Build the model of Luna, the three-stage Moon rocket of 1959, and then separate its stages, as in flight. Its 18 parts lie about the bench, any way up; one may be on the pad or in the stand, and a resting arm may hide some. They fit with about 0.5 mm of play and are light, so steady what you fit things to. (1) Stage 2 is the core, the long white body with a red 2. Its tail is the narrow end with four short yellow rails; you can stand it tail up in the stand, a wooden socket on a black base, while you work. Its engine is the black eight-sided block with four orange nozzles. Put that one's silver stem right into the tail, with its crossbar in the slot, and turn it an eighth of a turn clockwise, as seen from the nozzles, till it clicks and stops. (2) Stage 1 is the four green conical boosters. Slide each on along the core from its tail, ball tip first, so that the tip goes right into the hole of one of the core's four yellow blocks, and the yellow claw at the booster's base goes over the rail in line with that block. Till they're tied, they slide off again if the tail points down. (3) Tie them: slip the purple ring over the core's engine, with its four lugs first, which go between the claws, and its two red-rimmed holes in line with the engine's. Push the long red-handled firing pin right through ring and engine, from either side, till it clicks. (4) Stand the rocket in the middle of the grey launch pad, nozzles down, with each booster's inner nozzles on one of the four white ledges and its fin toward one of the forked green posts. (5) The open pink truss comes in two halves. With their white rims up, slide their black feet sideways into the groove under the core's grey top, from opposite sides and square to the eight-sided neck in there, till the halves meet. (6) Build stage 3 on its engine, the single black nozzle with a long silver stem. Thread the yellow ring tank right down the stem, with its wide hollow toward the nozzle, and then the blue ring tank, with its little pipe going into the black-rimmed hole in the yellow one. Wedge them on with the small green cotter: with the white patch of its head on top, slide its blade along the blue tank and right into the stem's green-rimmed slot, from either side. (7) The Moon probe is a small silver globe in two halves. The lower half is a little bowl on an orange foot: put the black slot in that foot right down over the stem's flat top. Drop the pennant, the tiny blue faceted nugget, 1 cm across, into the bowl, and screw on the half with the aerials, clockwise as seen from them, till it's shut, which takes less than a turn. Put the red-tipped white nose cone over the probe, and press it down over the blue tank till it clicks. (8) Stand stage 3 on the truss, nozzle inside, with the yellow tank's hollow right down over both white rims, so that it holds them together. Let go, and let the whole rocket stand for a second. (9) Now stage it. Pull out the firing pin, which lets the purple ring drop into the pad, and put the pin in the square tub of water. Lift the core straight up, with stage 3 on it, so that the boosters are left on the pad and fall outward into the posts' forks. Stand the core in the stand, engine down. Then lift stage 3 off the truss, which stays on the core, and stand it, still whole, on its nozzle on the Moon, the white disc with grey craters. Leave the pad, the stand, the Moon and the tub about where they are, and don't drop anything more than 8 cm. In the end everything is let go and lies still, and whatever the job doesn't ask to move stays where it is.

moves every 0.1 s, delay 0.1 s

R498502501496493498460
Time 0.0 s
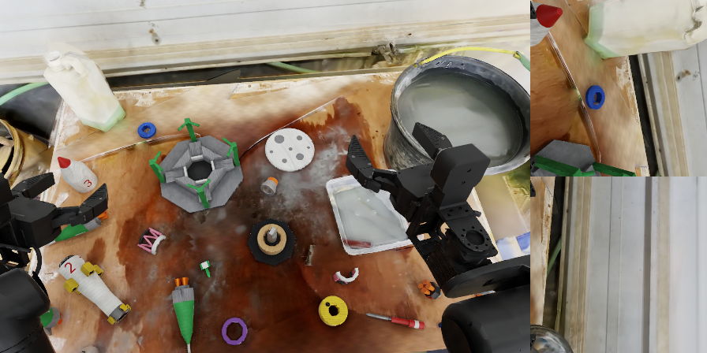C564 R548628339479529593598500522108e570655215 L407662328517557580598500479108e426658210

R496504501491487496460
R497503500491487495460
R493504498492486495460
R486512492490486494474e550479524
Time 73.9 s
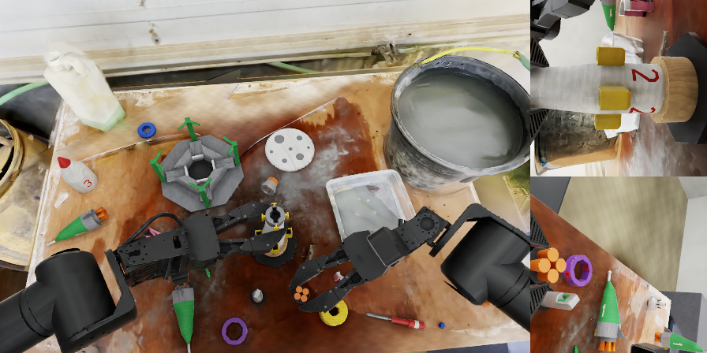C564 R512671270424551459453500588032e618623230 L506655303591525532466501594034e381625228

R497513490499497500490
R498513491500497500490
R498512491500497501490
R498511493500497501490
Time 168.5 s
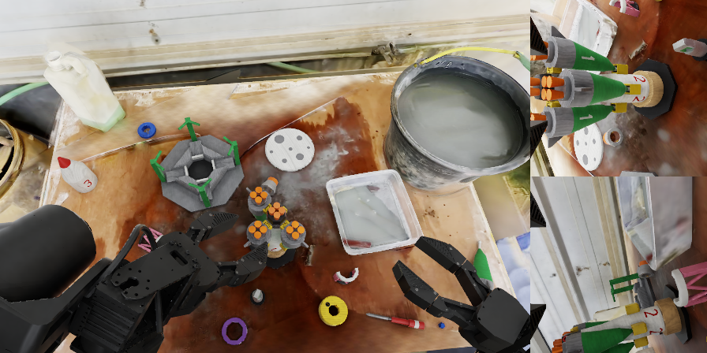C564 R558648288435515574425475439068e598609160 L492633290550569551428501569058e384596257

R531512491493513499500e492479486
R526512491494511499500
R525512491494512500500
R530513491494514500500
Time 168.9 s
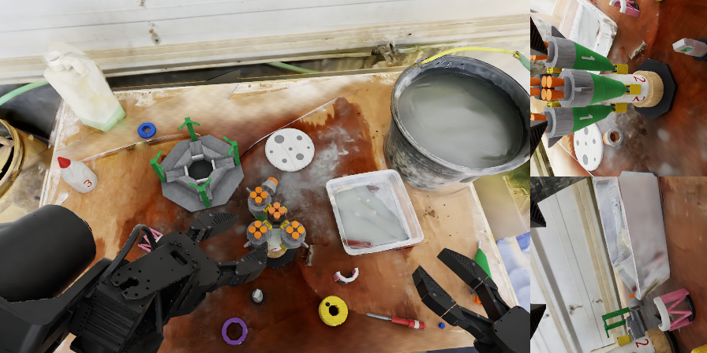C564 R569653285448523582416471454068e595602155 L492633290550569551428501569058e384596257

R524511492495511500500e500480494
R524511492494511500500e504477496
R527517488492513500500
R522512490494511500500
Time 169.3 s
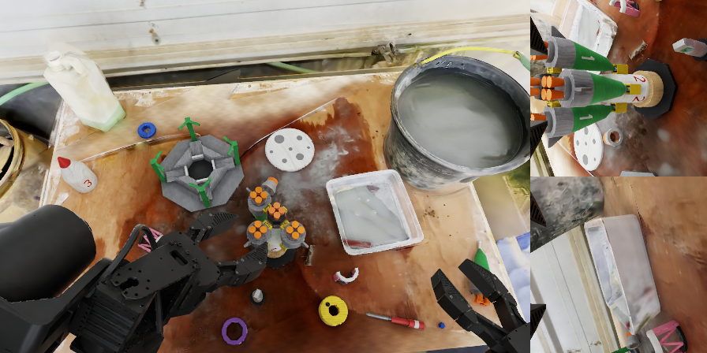C564 R580658283463530588409469473068e593596152 L492633290550569551428501569058e384596257

R523511491495511500500e501484497
R529513490494514500500e504481498
R519513490494510500500
R519513490494511500500
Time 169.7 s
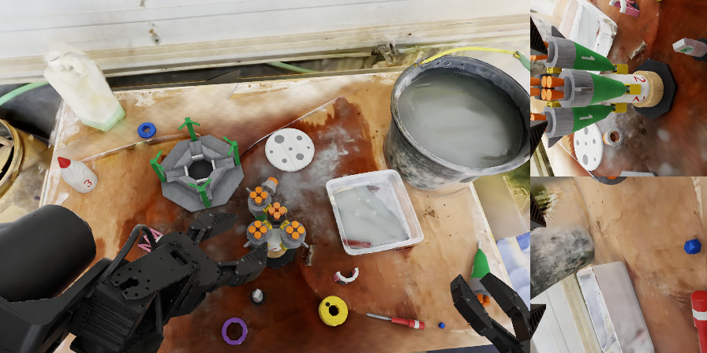C564 R590662280479537591406468492068e592591150 L492633290550569551428501569058e384596257

R526515489493515500500
R518511491495510500500e507486502
R514508493496509501500e512484504
R516513490494510501500
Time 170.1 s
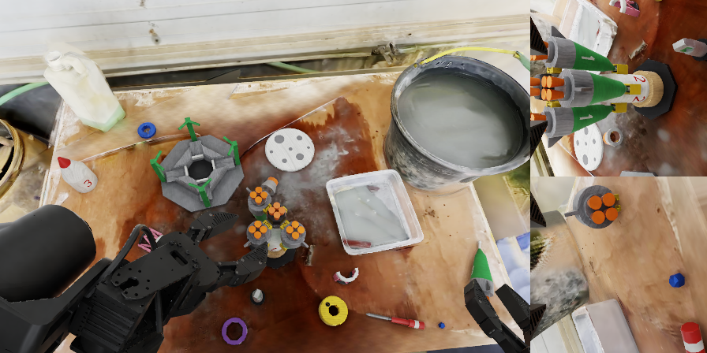C564 R599667277495544590406468510068e592587150 L492633290550569551428501569058e384596257

R516512491495510500500
R509506495497506500500
R507505496498505501500e509492504
R509505496497506500500e511490505
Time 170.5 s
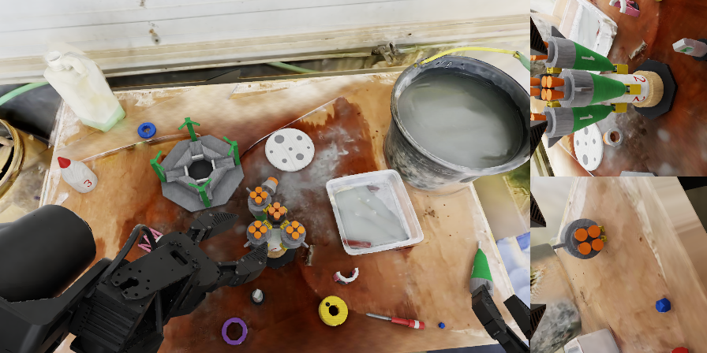C564 R605671274505549587408469523068e593585150 L492633290550569551428501569058e384596257

R506508494496505500500
R504505496498504500500
R504504497498504501500
R506504497498504501500e507495504
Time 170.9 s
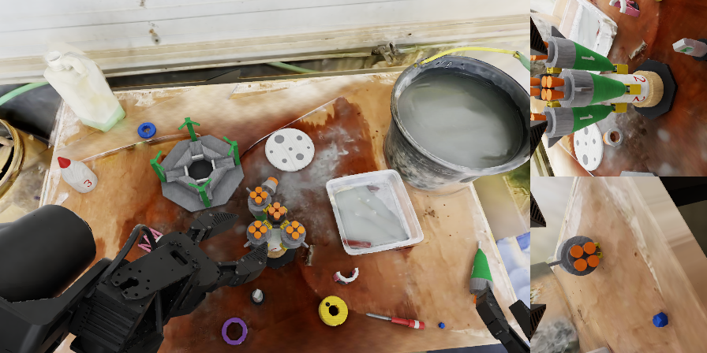C564 R608673273511553584409471531068e595583151 L492633290550569551428501569058e384596257

R506503498499504500500e509495504
R504505497498503500500
R502503497
hold
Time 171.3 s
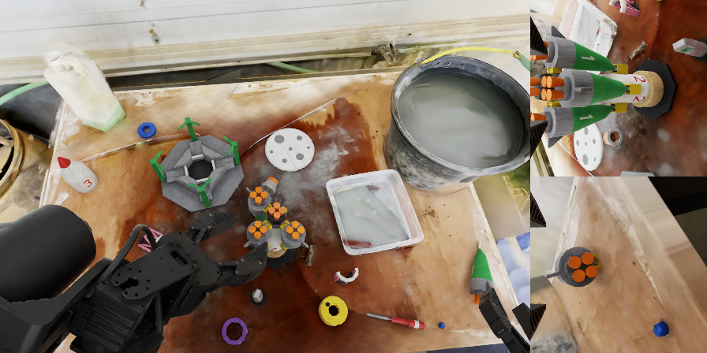C564 R610674272515554583411471536068e597582152 L492633290550569551428501569058e384596257

hold
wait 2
R499508508500498498500
R498514515499497496500
R498511512499497497500
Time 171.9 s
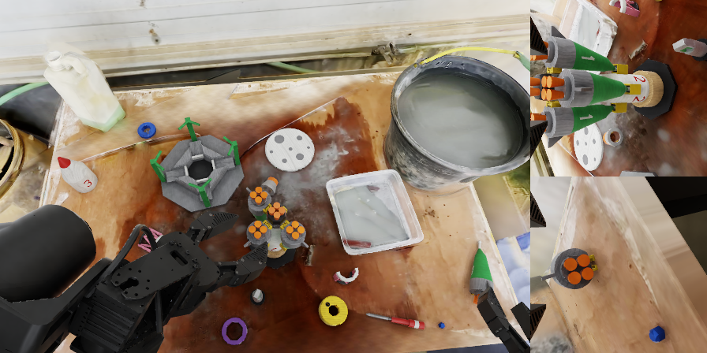C564 R610676273516555582410473535068e598584153 L492633290550569551428501569058e384596257

R498509510
R500512509
R500511509
R500509507
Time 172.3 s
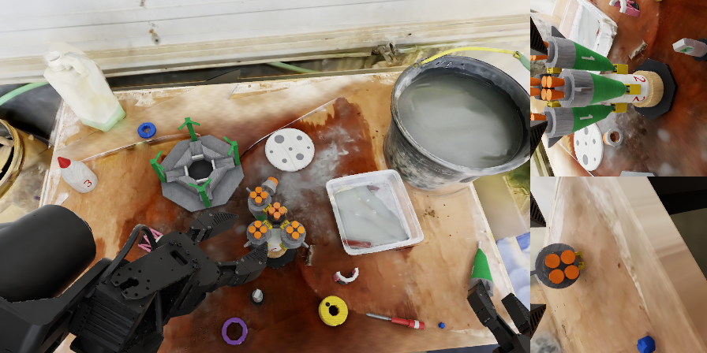C564 R609680277515555582409475533068e602590156 L492633290550569551428501569058e384596257

R500508506
R500507505
R500506505
R500506505
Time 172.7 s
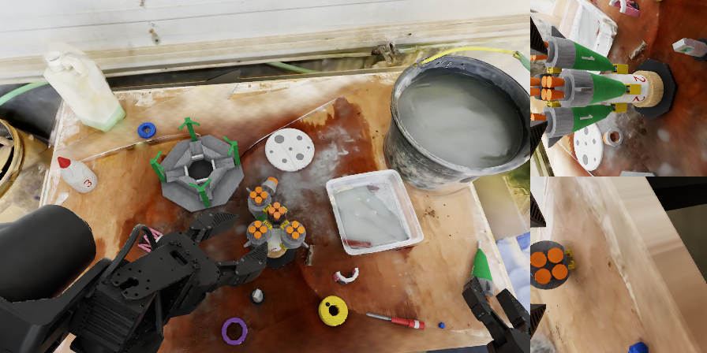C564 R609683280515555582409475533068e603593158 L492633290550569551428501569058e384596257

R500505504
R500504503
R501504502
R501503502500500500460
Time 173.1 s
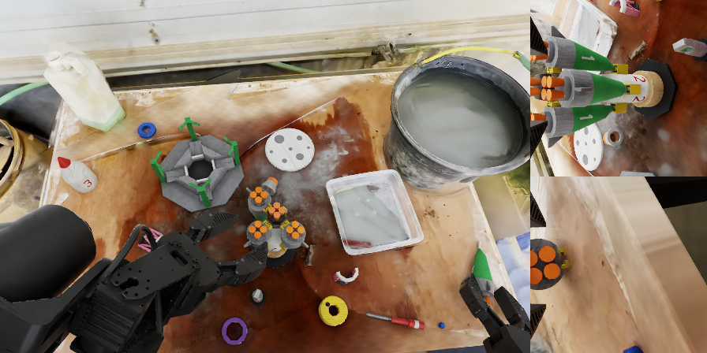C564 R609685281515555582409475533068e604595159 L492633290550569551428501569058e384596257

R500501501500500500460
R500500500500500500460
R500501500500500500460
R500501500500500500460
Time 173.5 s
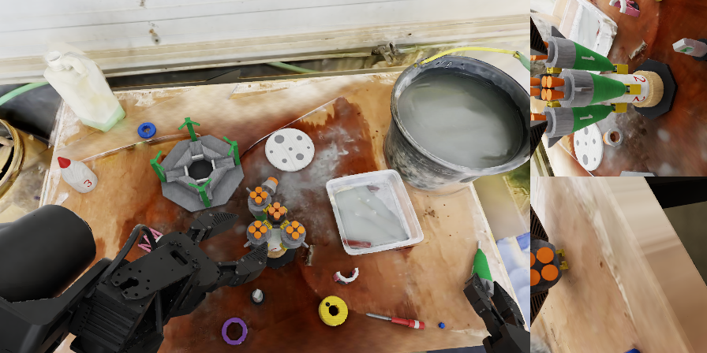C564 R609685281515555582409475533042e604596159 L492633290550569551428501569058e384596257

R500500500500500500460
hold
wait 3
R500488500 L489511498494500505517
R499476500 L478522496488499510517
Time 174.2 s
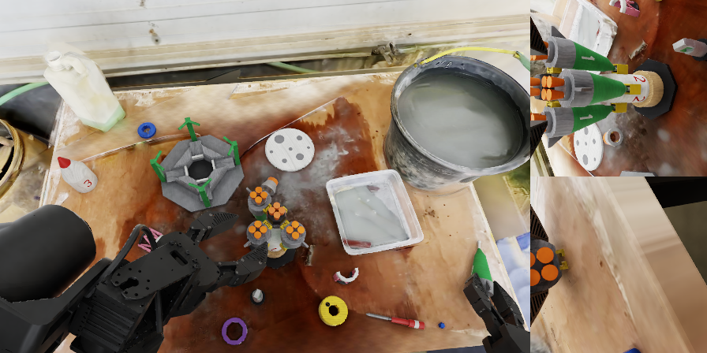C564 R609685281515555582409475533042e604595159 L491634290550571550428502569060e385596257

R496475503501503504490 L479528494488498511513
R493482504501505508490 L485530489490499509505
R492485505501504508490 L487530485491500508500
R491487506501504509490 L489531483491500508500
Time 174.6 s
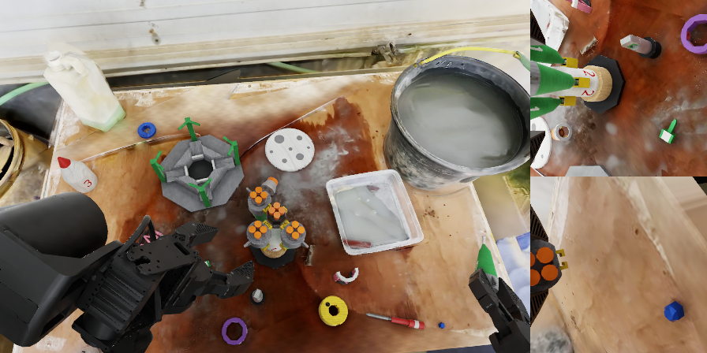C564 R607677282514556582413468537042e604591157 L484645286539584538427503568075e386596258

R489489506501506510490 L492532481491501508500
R488488507502506511490 L492533479490501509500
R492491506502503507490 L494521487494501506500
R493492506501503506490 L497521486494501505500
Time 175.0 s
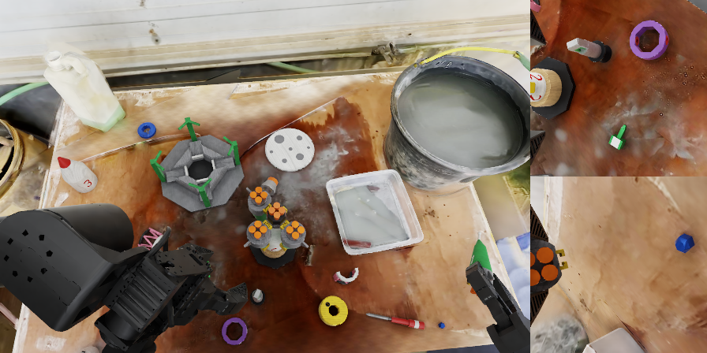C564 R603673284512557581421456542042e603591157 L481656279530591527427503568075e389599260

R489491507500505510490 L496527481493501507500
R485487509501505512490 L496532476491502509500
R491491507501502506490 L498521485494501506500e510513505
R490491507500502507490 L500520484495501507500e514512507
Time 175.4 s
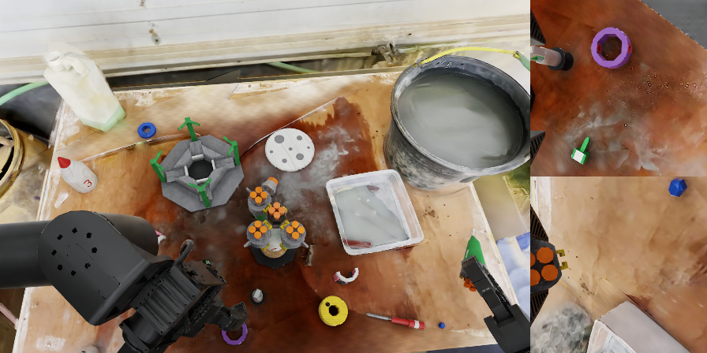C564 R599670286509559580430446547042e603591157 L480666272522596519428503569075e393603263

R486490509500504511490 L500525478493502509500
R484487511501504511490e498509501 L501528475491503509500
R481486512500504513490e499511502 L503526475491503511500
R478484513499505515490 L507525473491503514500
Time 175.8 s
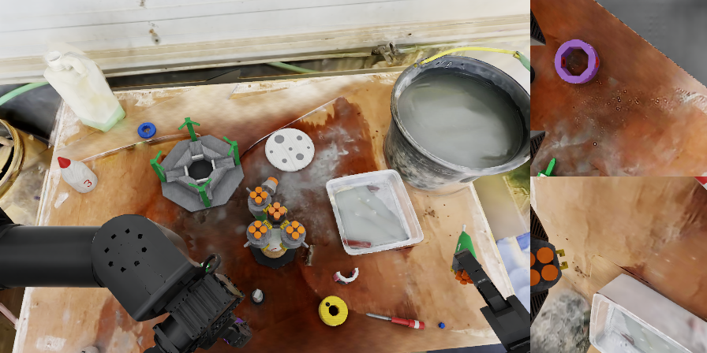C564 R593667289504561579442437552042e604593158 L481675264510599508430501571075e401607267

R483487511499503510490 L506518481493502510500e530494518
R480486513499502511490 L501509492497501504500e512485511
R474484515497503516490 L497502503
R481487512499501510490
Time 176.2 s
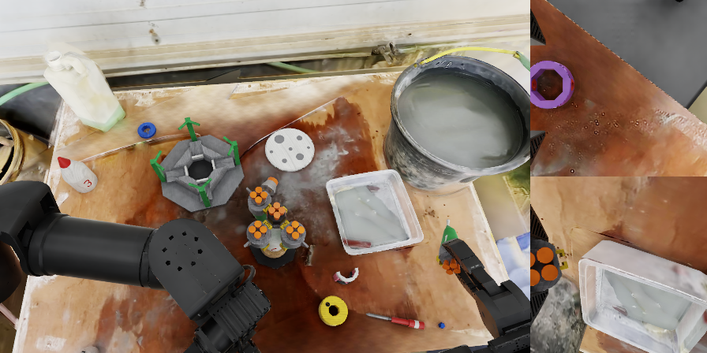C564 R585663292497565575458430559042e605597160 L483680258500600500432500573075e410606273

R481487512499500509490e501518507
R474486513496502514490e503525512 Le500488504
R479484514499501510490 Le501486505
R478486513498499509490 L499500501
